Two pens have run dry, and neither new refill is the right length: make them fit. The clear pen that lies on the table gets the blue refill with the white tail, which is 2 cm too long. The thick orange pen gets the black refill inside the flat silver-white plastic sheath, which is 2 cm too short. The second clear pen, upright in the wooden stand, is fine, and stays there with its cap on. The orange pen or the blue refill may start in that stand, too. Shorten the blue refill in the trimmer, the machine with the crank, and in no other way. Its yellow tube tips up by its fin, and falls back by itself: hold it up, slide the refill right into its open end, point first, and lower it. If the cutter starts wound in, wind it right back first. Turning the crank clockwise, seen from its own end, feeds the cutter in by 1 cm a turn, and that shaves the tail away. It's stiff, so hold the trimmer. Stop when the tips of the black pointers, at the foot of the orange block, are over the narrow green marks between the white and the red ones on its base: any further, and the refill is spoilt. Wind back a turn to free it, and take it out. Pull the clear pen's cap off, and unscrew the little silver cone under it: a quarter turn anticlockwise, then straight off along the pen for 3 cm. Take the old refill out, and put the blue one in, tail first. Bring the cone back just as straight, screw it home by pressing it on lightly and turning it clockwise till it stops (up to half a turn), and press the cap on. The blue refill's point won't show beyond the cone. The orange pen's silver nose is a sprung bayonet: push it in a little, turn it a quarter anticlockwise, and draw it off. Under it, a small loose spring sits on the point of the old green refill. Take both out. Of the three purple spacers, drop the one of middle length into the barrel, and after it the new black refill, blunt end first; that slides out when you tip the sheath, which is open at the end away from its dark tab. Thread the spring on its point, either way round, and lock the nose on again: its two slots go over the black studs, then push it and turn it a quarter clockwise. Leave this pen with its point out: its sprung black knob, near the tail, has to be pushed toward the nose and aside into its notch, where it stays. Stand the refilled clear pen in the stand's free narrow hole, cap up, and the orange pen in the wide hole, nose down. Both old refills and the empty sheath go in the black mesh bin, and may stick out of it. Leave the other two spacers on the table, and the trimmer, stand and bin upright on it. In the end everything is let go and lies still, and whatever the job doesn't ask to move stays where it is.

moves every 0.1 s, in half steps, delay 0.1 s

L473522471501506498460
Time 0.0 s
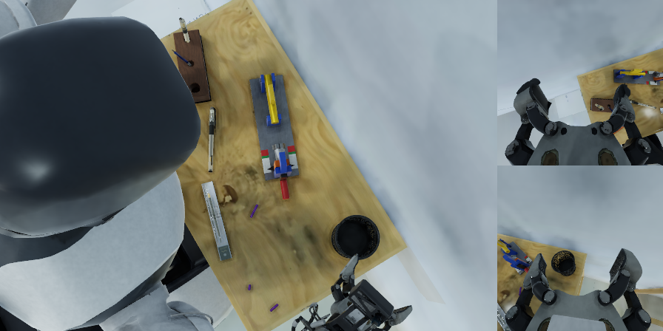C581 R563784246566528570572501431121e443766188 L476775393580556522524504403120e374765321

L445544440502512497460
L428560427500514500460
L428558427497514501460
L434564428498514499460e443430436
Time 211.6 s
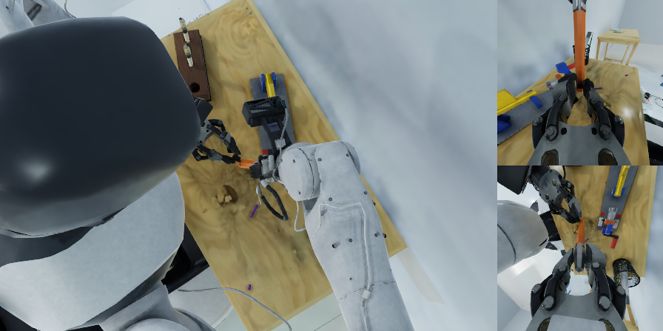C581 R506788296467592519594531514020e544705211 L494813304585501448448500415010e392758367

R497502501467592519490 L501496498
R497502501468592520490e498542487 L501496498
R497502501468592520490e498552485 L501496498
R496502502467594522490
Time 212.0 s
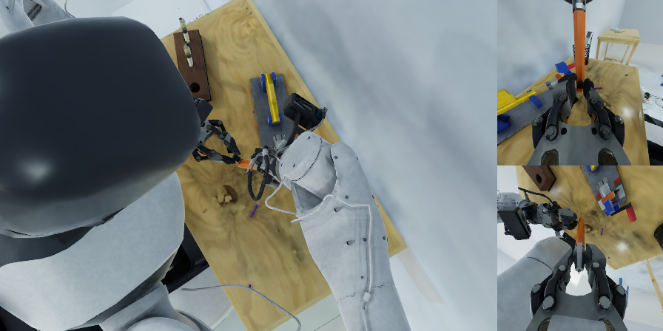C581 R506788296468593519572537442020e543710210 L494813304585501448448500415010e392758367

R499498502483552513490
R500494500498510503490
R503490499
R503490499e502466504
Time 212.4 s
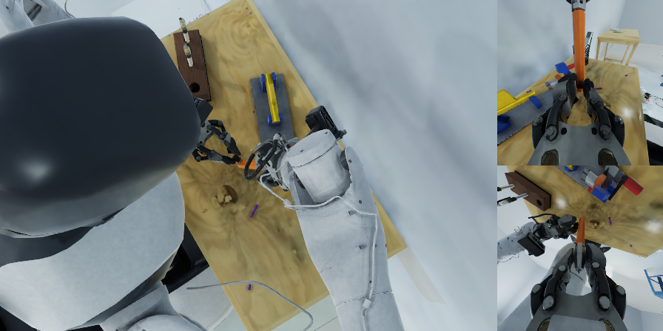C581 R506787296467592520555536425020e543714208 L495812303585500448448500415010e392758367

R502494501e502468504
hold
L499504502
L499504502
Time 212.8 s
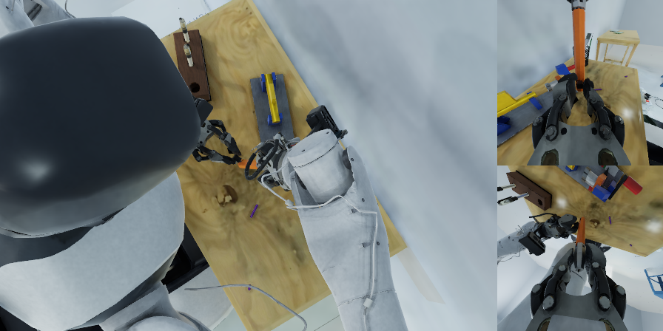C581 R506786296467592520555536425020e543711208 L495812303585500448448500415010e392758367

L499504502
L499504502
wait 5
R500500500500500500525
R500500500500502500525
R501500498500502500520
R499502497 L499496497
R499502497 L499496497
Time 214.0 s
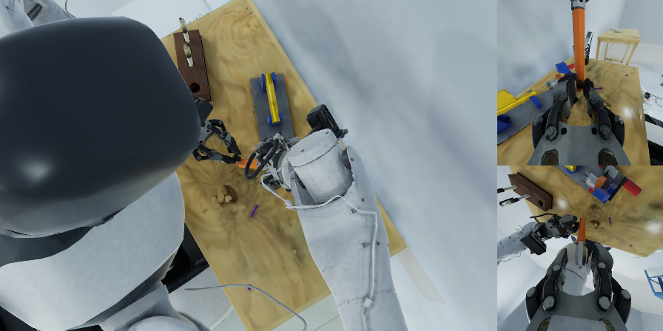C581 R507786296467592520555536425044e543710208 L495813304585501448448500415010e392758367

R498502496 L499496497
R498502496
R512464489
R526426481
R548432461 L481498519
R555458438 L462496538
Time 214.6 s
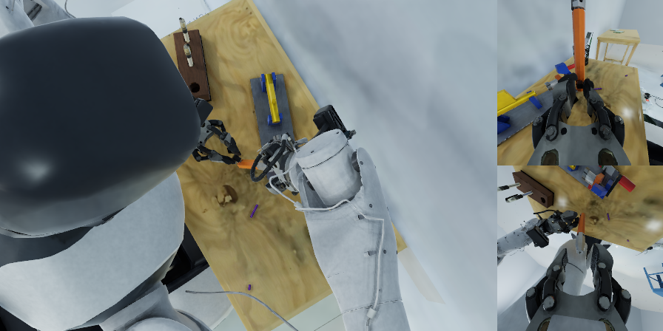C581 R511775292466592520555537425044e542705202 L493812305585500448448500415010e391756368

R554480428e473466427 L470476529483498513491
R550488427e471474430 L489452510464496527491
R543492438 L494438501447494536491
R533494450 L489438507438492544491
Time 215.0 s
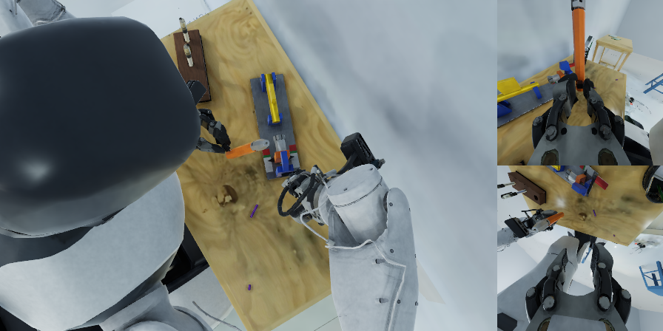C581 R521772278467592520555536425044e537700189 L489805309587503450453470417010e385749373

R522496469 L485442512434490546491
R513498480 L486442515434490546491e461454513
R506500490 L482448517433490543491e464452513
R503502495 L482448522433486543491
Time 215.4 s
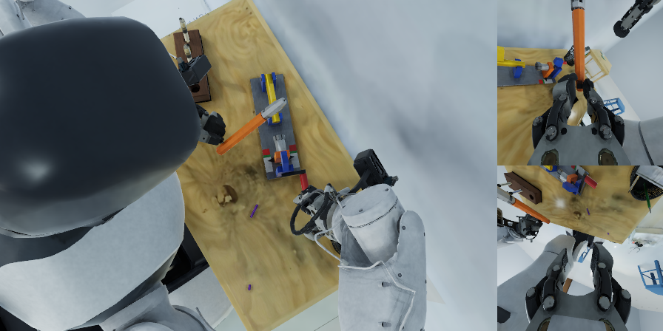C581 R524771273467592520555536425044e534700184 L486795312588510454479420443010e379739377

L479454527433486543491
L479452527433486541491
Re501488503 L477462533433484541491
Re500486504 L476464535433482541491
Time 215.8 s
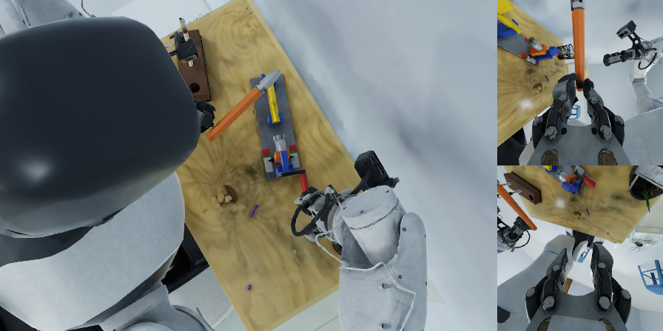C581 R524771273467592520555536424044e534699184 L481787318589517458514401492010e375726382

L473470540433480541491
L475470541434480539491
L473478547435478537491
L472480549433476536491
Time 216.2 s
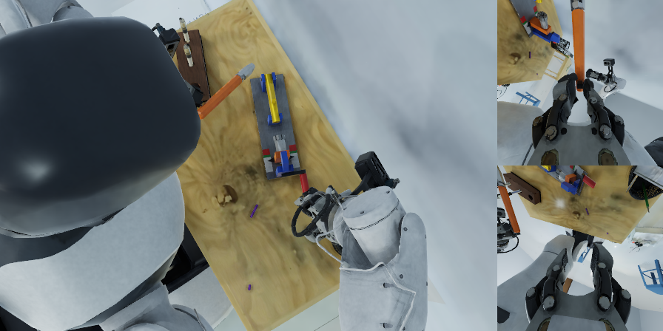C581 R524771273467592520555536424044e534698184 L475782327590524463540420545010e374711385

L470488552433474536491
L469492554434474534491
L470496552441476531491
L473500551447478528491
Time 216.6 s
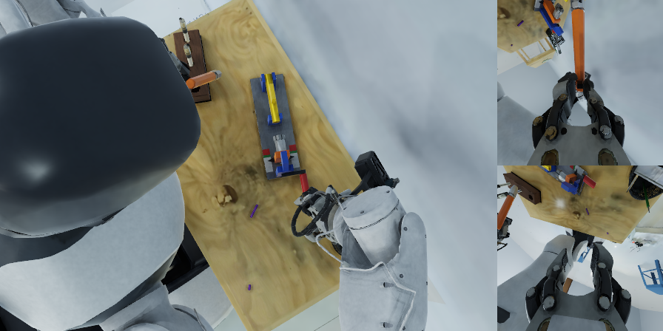C581 R524771273467592520555536424044e534698184 L469780337589530467543465583010e375697386

L479504546456480522491
Re500488504 L485506543465482518491e515472502
Re500486504 L490510531475488513491e512486503
L494516522483492508491
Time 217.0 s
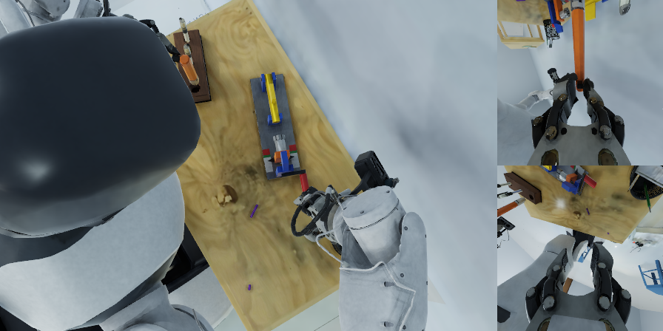C581 R524771273467592520555536424044e534697184 L465781344589534469535496594010e377691386

L498522515493496503491
L500526507
L502524504
L502518504
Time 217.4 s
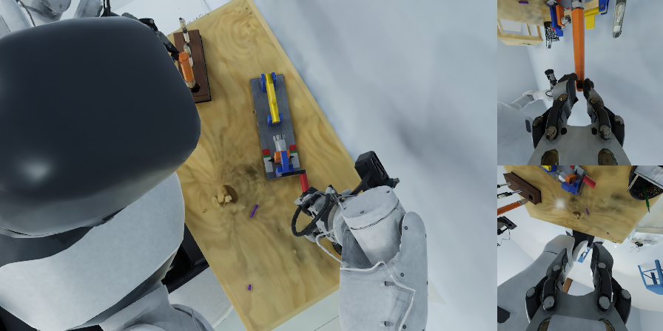C581 R524771273467592520555536424044e534696185 L464785346589535469533500594010e376694386

L502508504
L502502504
L502500504
hold
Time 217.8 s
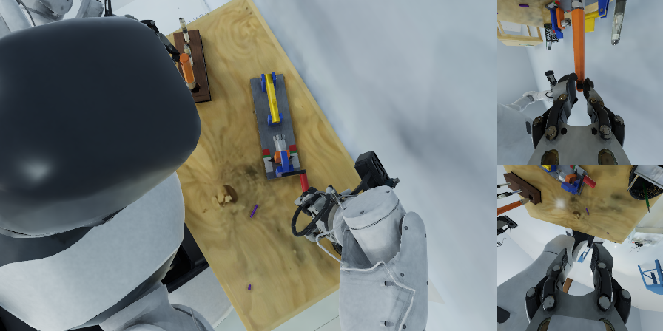C581 R524771273467592520555536424044e534696185 L465786346589535469533500594010e376696387

hold
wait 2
L503502499498498499491
L504506498498498496491
L503520499
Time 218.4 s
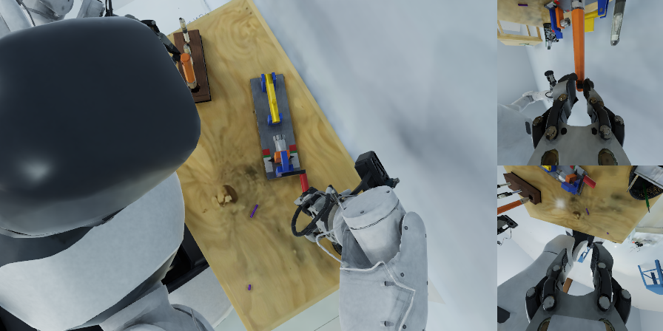C581 R524771273467592520555536424044e534696185 L465787346589533469532500595010e375698386

L500532500
L497538501
L498538499
L498530499
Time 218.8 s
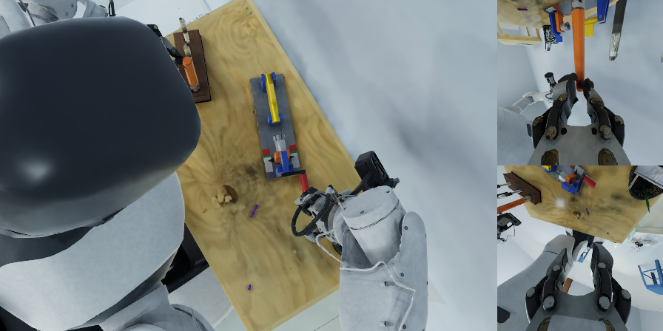C581 R524771273467592520555536424044e534696185 L465794346590532470532500595010e374704386

L498522499
L498512499
L498504499
hold
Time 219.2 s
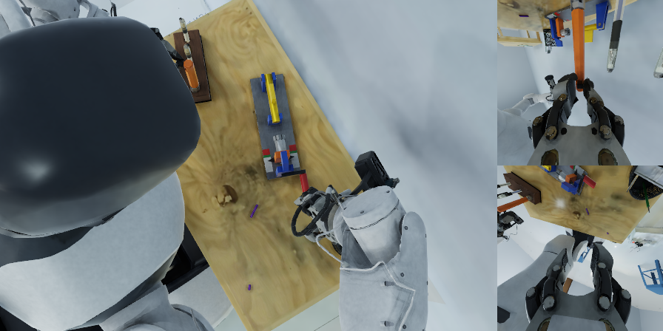C581 R524771273467592520555536424044e534696185 L466796346590532470532500595010e374708386

hold
L498502499502500501523
L498502499502500501523
L498500499500500500517
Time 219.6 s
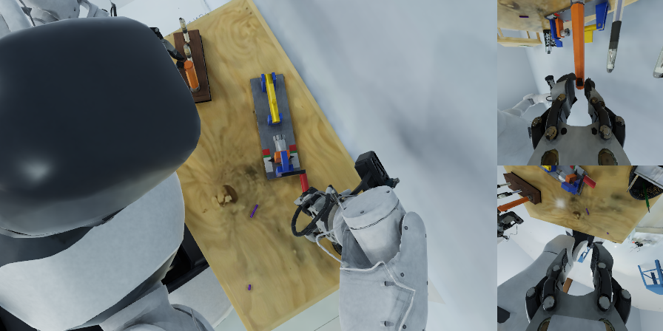C581 R524771273467592520555536424044e534696185 L466796346590533470532499595029e374708386

hold
hold
hold
hold
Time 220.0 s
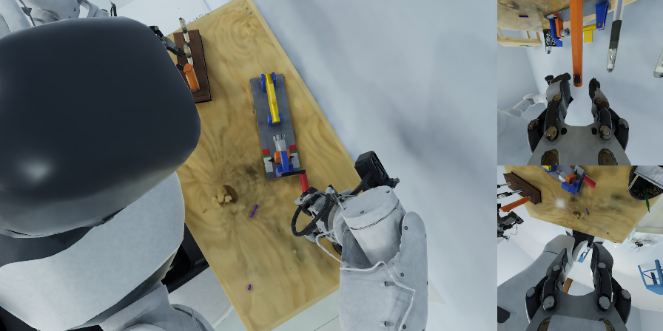C581 R524771273467592520555536424044e534696185 L466796346590533470532499595032e374706386

L474488508
L453474515
L436474526
L431478532
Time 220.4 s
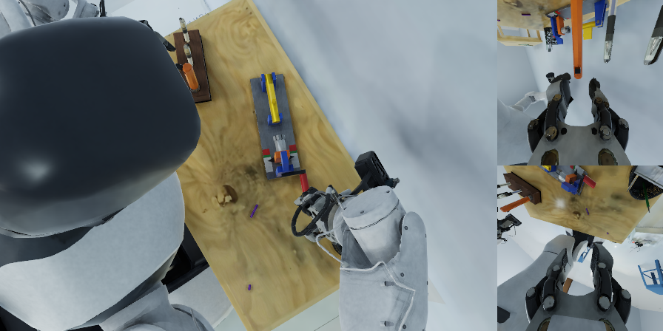C581 R524771273467592520555536424044e534696185 L458791349590532470532499595032e375700386

L439486530
L448492527
L465496518
L477500514
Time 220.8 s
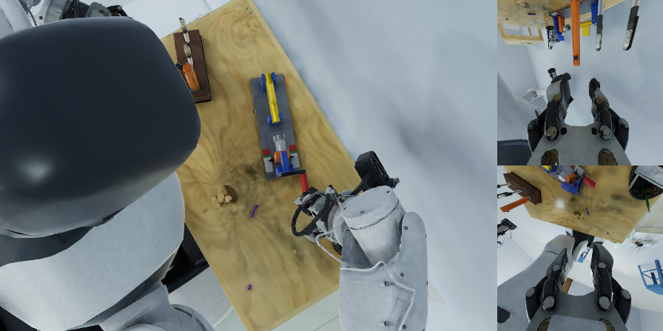C581 R524771273467592520555536424044e534696185 L447789354590532470532499595032e377692387

L490500508
L495502504
hold
hold
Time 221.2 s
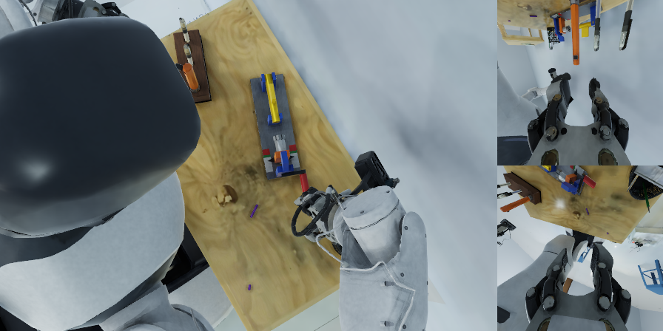C581 R524771273467592520555536424044e534696185 L446789355590533470532499595032e377691387

hold
hold
hold
hold
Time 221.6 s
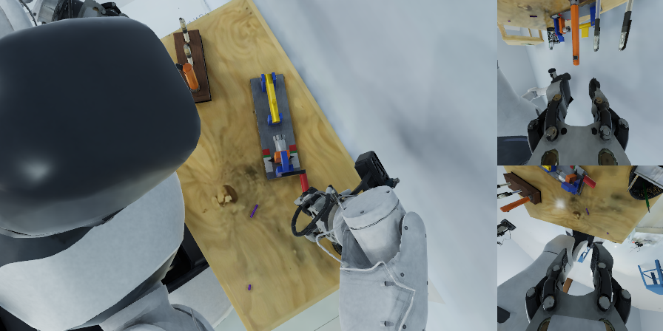C581 R524771273467592520555536424044e534696185 L446789355590533470532499595032e377691387

hold
hold
hold
hold
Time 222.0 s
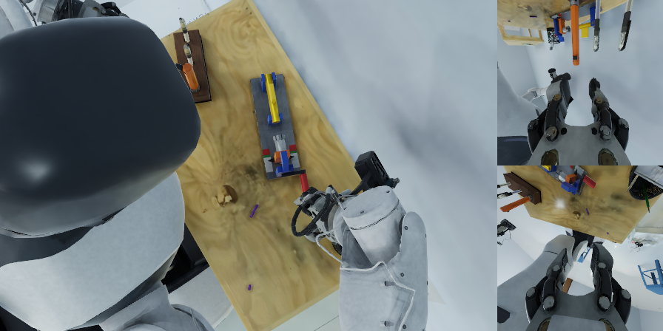C581 R524771273467592520555536424044e534696185 L446789355590533470532499595032e377691387

hold
hold
hold
hold
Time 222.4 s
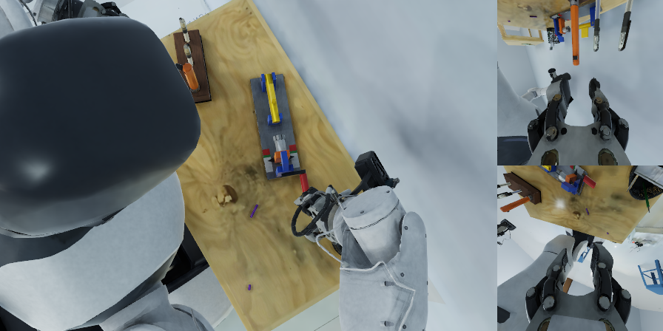C581 R524771273467592520555536424044e534696185 L446789355590533470532499595032e377691387

done
